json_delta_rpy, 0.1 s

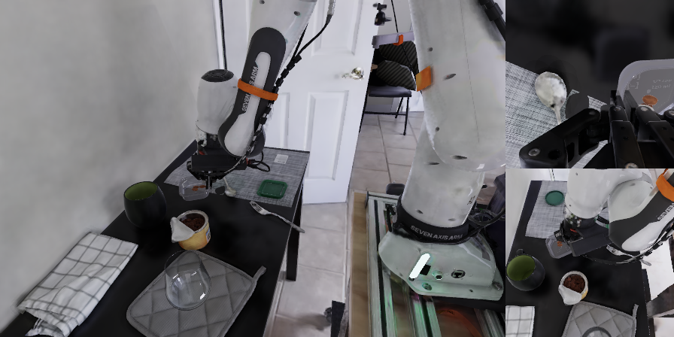R 540 -107 66, 24 -10 -97, 85 50 16, 3. Camera 184 503 559, 28 -79 -54, -95 -31 -4

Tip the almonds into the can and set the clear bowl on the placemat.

{"arm": {"grip": 0.00}}
